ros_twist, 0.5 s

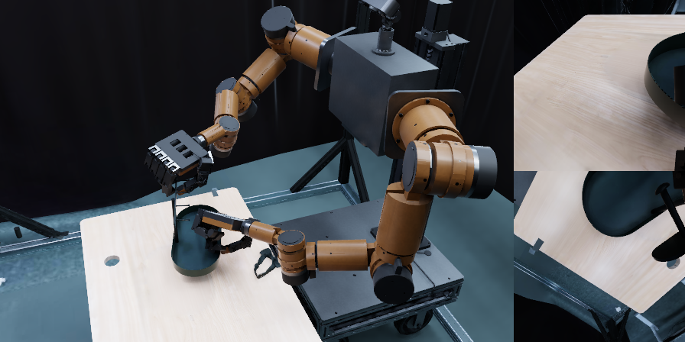R 604 -44 211, 17 -3 -98, -98 7 -17, 0, tips -102 -87 135, -82 -92 132, -54 -93 109, -37 -90 43, -19 -109 36. L 513 115 58, 32 27 -91, 88 -45 17, 0, tips -102 89 133, -86 96 129, -43 76 98, -37 91 43, -19 109 35. Camera 787 1239 1165, -28 -77 -56, -94 34 0

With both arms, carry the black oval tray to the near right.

right_twist: {linear: {x: -0.026, y: -0.054, z: -0.004}, angular: {x: 0.02, y: 0.00, z: -0.05}}
right_gripper: {position: 0.000}
right_thumb: {thumb_x: 0.000, thumb_y: 0.000, thumb_z: 0.000}
right_index: {index_x: 0.000, index_y: 0.000, index_z: 0.000}
right_middle: {middle_x: 0.000, middle_y: 0.001, middle_z: -0.003}
right_ring: {ring_x: 0.000, ring_y: 0.000, ring_z: 0.000}
right_little: {little_x: 0.000, little_y: 0.000, little_z: 0.000}
left_twist: {linear: {x: -0.018, y: -0.047, z: 0.000}, angular: {x: 0.03, y: 0.00, z: -0.06}}
left_gripper: {position: 0.000}
left_thumb: {thumb_x: 0.000, thumb_y: 0.000, thumb_z: 0.000}
left_index: {index_x: -0.001, index_y: 0.001, index_z: -0.002}
left_middle: {middle_x: 0.000, middle_y: 0.000, middle_z: 0.000}
left_ring: {ring_x: 0.000, ring_y: 0.000, ring_z: 0.000}
left_little: {little_x: 0.000, little_y: 0.000, little_z: 0.000}
